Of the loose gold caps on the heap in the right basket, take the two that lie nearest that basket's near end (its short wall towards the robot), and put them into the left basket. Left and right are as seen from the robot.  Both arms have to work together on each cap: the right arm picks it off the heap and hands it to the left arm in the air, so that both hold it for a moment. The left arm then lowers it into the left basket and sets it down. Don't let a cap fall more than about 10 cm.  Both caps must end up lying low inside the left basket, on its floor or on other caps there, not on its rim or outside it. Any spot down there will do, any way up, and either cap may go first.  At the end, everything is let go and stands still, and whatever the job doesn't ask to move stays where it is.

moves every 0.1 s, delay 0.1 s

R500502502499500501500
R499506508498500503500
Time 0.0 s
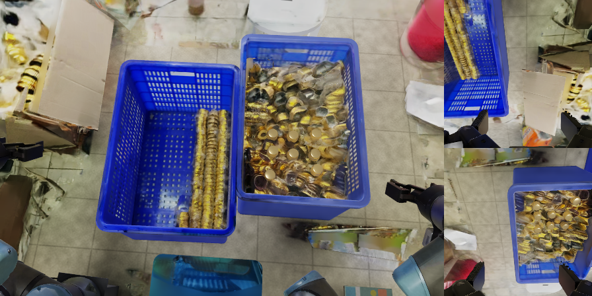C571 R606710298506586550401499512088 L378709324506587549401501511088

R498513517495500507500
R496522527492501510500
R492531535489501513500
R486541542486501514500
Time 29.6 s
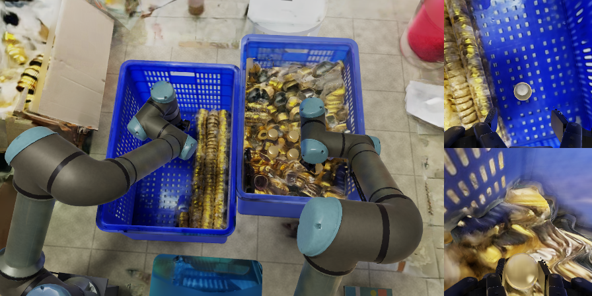C571 R584820342521593469423496436042 L450838385499600500404499529068

R479457510505493520490 L517460488
R475459510505493520490 L517460488
R471462510506494520490 L518460488499497492500
R468463509506493520490 L519460488497494485500
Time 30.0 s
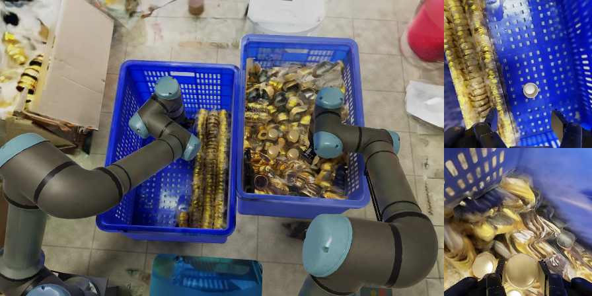C571 R575805345499597475432481429042 L457823380501600500404501528068

R465466509506493520490 L519459488496492480500
R463468509505493520490 L518459489495492480500
R462470509505493520490 L518459489495492480500
R461469509505493520490 L518459489495492480500
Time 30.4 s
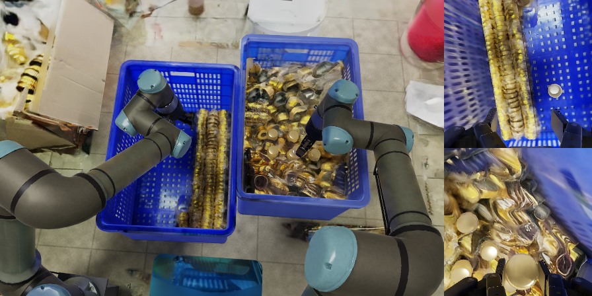C571 R561793348476595481445470422042 L464808376527596496406528518068

R461469509506493520490 L518459488496492480500
R462469509506494520490 L518459488496492480500
R462469508506493520490 L518459489495492480500
R462469509505493520490 L518459489495492480500
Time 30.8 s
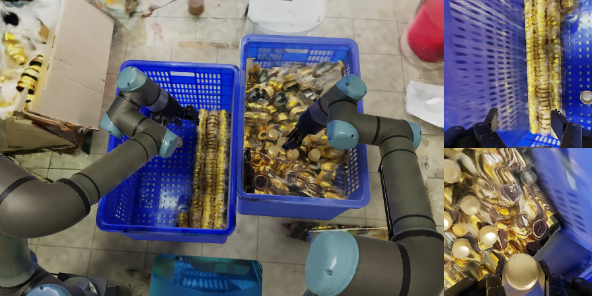C571 R546782351454587484461463416042 L471793372551586495414551506068

R461469509505493519490 L518459489495492480500
R461470509505493520490 L518458488496492480500
R461470508505493520490 L517458489496492480500
R462470508505493520490 L517459489496492479500
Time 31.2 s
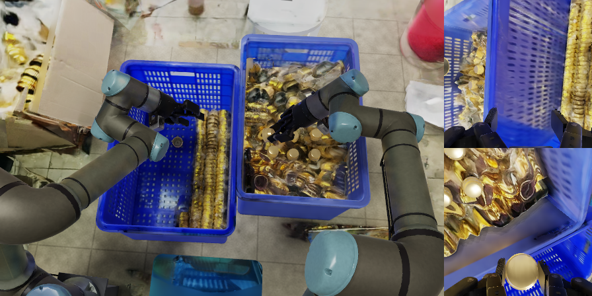C571 R532770354434574484478461410042 L477777368572569497431572495068

R461470508505493520490 L517459489495492479500
R461471508505493520490 L517459488495492480500
R461471509505493520490 L517460488495492481500
R461471508505493520490 L518461488495492480500
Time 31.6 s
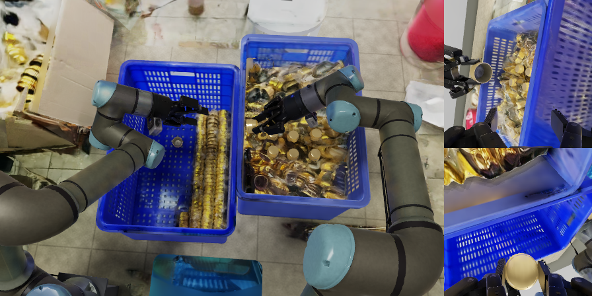C571 R518758357419556482496464407042 L483761364588548503453587485068

R461470508505493520490 L518461488495492480500
R462470508505493520490 L518461489494492480500
R466473508505494518490 L516465490495493480500
R469477507505495516490 L515469491495493480500
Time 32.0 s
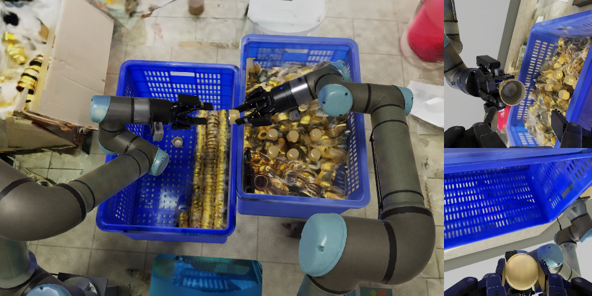C571 R504747359409535477513471405042 L490746360596524510479595476068

R481487504503497509490 L509482495497495488500
R492496502501499504490 L504493498498498495500
hold
R500502501
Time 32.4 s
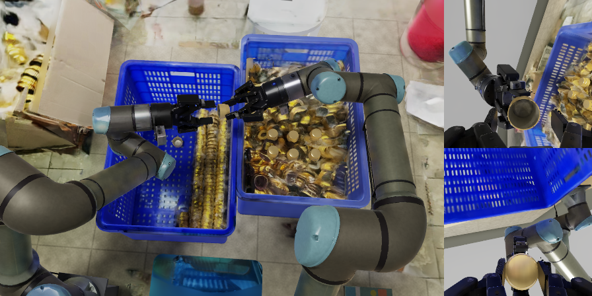C571 R499743360407528475517475405042 L492742359598514514491596473068

R501502501
R501502501
hold
hold
